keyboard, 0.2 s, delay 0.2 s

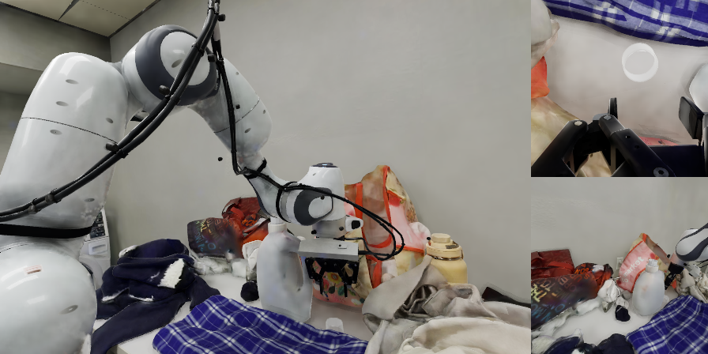R 163 342 727, 5 99 14, -92 -1 39, 60. Camera 445, 0 3 100, 100 6 0

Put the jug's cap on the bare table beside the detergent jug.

> a9 r36 s11 x1
